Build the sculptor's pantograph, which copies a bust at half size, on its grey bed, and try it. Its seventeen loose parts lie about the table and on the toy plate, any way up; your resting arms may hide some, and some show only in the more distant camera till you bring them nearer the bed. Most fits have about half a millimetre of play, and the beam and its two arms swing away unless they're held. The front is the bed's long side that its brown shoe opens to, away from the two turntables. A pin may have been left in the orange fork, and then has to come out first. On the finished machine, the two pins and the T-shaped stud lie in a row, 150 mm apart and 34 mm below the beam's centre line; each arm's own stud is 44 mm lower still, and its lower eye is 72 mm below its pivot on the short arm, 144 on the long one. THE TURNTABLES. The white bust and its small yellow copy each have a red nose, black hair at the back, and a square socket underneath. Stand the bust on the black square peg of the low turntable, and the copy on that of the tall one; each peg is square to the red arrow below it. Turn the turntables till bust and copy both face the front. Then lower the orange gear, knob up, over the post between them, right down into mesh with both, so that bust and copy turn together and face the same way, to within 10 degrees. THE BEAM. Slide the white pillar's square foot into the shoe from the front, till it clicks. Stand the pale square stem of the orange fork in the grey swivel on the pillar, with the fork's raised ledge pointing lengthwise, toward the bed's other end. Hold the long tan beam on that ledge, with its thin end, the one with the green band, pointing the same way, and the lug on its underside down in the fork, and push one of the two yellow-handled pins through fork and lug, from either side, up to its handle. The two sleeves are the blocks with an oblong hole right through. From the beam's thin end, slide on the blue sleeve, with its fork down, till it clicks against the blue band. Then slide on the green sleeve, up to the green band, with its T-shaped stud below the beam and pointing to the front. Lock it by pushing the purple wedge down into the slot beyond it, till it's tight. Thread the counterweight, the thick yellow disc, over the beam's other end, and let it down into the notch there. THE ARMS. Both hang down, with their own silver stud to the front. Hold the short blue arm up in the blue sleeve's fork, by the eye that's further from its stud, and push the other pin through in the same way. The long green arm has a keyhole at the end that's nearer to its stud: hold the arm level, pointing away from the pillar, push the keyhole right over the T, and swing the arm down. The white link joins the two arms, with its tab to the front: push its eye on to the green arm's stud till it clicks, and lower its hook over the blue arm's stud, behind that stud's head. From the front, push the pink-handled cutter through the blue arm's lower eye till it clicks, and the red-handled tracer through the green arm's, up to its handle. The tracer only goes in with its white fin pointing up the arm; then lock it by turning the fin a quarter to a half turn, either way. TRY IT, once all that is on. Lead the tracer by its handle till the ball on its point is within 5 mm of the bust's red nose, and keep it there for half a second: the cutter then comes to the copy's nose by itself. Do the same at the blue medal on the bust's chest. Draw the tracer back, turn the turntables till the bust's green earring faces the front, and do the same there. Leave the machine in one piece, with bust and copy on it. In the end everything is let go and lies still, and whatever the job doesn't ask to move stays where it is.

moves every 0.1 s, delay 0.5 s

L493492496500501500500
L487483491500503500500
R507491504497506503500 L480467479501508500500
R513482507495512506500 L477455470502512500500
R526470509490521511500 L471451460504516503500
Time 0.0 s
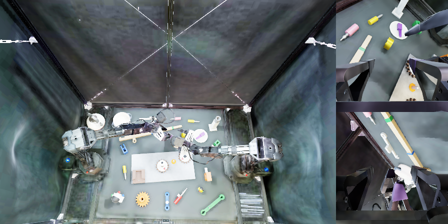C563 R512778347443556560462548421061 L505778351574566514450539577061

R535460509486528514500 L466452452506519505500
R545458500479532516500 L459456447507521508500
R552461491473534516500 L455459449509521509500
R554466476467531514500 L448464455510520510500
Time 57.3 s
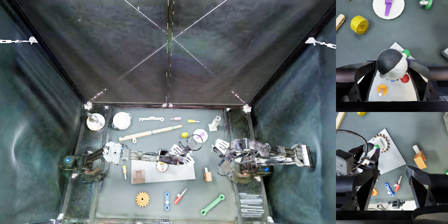C563 R563750309465594505581533451046 L530792323533586539427498568043

L499501502500492501500
L499500503500493501500
L499501502500495501500
L499501502
L499500502
L500500503
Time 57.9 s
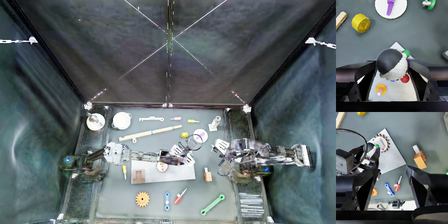C563 R563750309465594505581533451046 L530793323531586540424498564043

hold
L499500503
L499500503
hold
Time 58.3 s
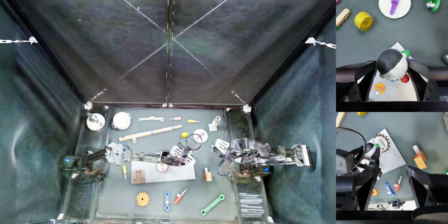C563 R563750309465594505581533451046 L530793323529586541420498560043

L500499502
L499500502
hold
L499499502
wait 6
L500500501501501500518
L500500500500501500518
L500500499500500500511
hold
hold
hold
hold
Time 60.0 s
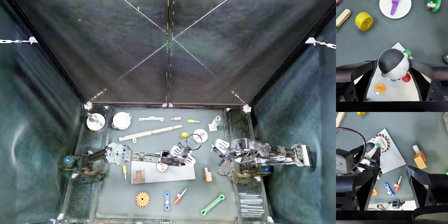C563 R563750309465594505581533451046 L530793323529586542420497560054

L497491495
L494481491
L490469486
L489458481
R489501494498499502500 L479446483497500497500
R478503489496499504500 L469440489495498497500
R460505479491498508500 L456438496493496497500
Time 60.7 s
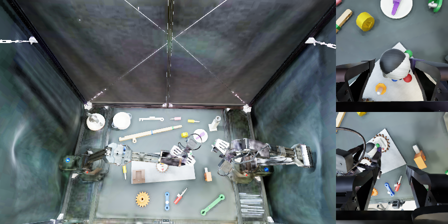C563 R563750309465594505581533451046 L529792324527586543420496560060

R448507470488498510500 L446443500492496498500
R440508461485499512500 L438450502490495498500
R436508456483500513500 L434456507490494498500
R435509453481502513500 L430463508489494498500
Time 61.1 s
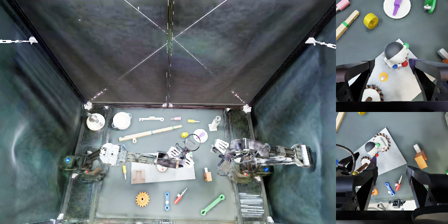C563 R560751308463593504580533450046 L523777318528587541419498559060

R436509453480504513500 L428470506489494499500
R437511451478507512500 L425478502488494499500
R438511451478509512500 L424485501488495499500
R439515452478512511500 L423492498488495499500
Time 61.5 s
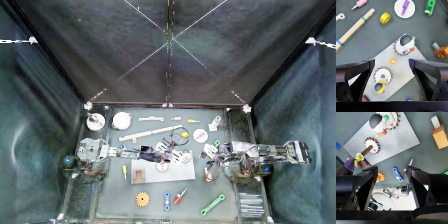C563 R540754296452587488577535446046 L503757318530589533417507555060

R440517453477514510500 L423499495488495499500
R442525457478518509500 L426507492488496500500
R442528462478522509500 L429513490488496500500
R447537469481525508500 L441518490490497501500
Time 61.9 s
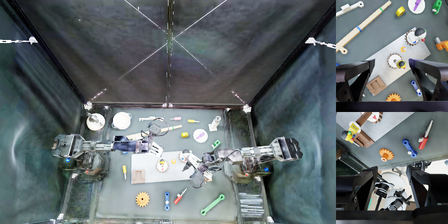C563 R520759282442577474569530435046 L481746320532592525414517548060

R451543475483527508500 L451520490491497501500
R458547483488526507500 L466520491493498502500
R463548489492525506500 L476518493495499502500
R466538494495519505500 L488516495496499503500
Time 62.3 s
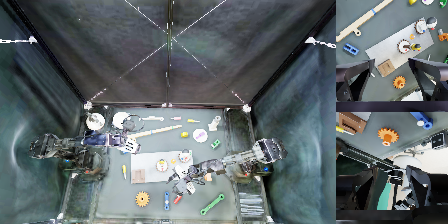C563 R499769267429563468553516417046 L454743318535593514413527541060

R468527495497513505500 L495513498497499504500
R472513497498507504500 L500512498498500505500
R476503496498503504500 L501511499499500505500
R484492497499501504500 L502511499499500504500
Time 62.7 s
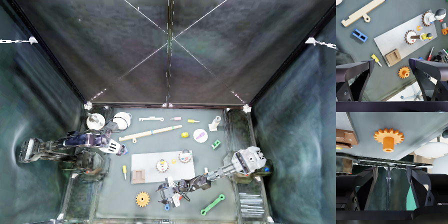C563 R483789259417553481523502403046 L437745315539592507413534536060

R491488499499500503500 L502511499499500504500
R495485499499500503500 L502511499499500504500
R496485499499500503500 L502511499499500504500
R496484500499500504500 L502512499499500505500
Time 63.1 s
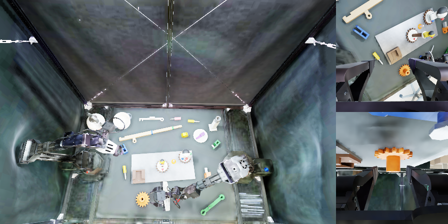C563 R472803258414551493508500400046 L435746315539592506413535535060

R496484500499500504500 L502511499499500505500
R496485500500500503500 L502511499499500504500
R496487501 L502511499499500504500
R497486499 L502511499499500504500
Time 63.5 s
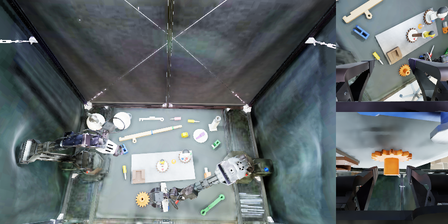C563 R471804258414551493508499400046 L435746315539592506413535535060

R496485499499500503500 L502510499499500504500
R496485500499500503500 L502511499499500505500
R496485500499500503500 L502510499499500504500
R496484499499500503500 L502511499499500504500
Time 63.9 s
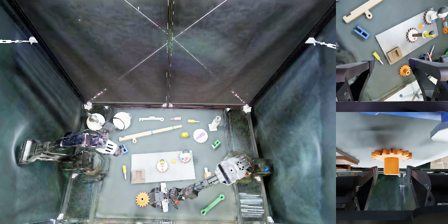C563 R471804258414551493508500400046 L435746315539592506413535535060

R496485499499500503500 L502511499499500504500
R496484499499500503500 L502510499499500504500
R496485499499500503500 L502511499499500505500
R496484500499500504500 L503510499499500504500
R496485500500500503500 L502511499499500504500
R496485500500500503500 L502510499499500504500
R496485500500500503500 L502511499499500504500
R496484499499500503500 L502511499499500505500
R496484499499500503500 L502510499499500504500
R496484498499499504500 L502510499499500504500
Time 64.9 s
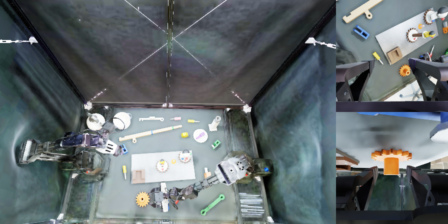C563 R471804258414551493508499400046 L435746315539592506413535535060

R496485498500499504500 L502510499499500504500
R496485499500499503500 L502511498499500504500
R497485499 L503510499499500504500
R497485499 L502510499499500504500
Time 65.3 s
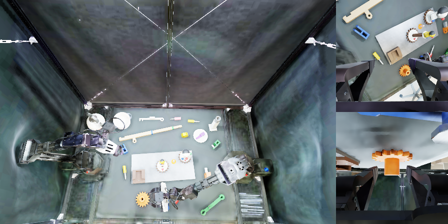C563 R471804258414551493508499400046 L435746315539592506413535535060

R496485501499500503500 L502510499499500504500
R496485501499500503500 L502511499499500504500
R489485500499500504500 L502510499499501504500
R482485500499500505500 L503510498499500504500
